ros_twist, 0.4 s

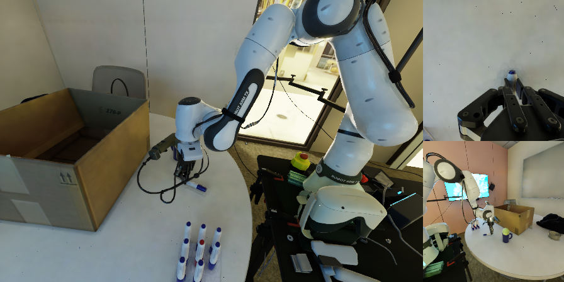R 550 26 27, -1 -1 -100, -29 -96 1, 17. Camera 445 532 553, 4 -85 -53, -98 -13 14

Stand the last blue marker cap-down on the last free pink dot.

twist: {linear: {x: -0.146, y: 0.069, z: 0.086}, angular: {x: -0.27, y: -0.25, z: -0.02}}
gripper: {position: 0.000}
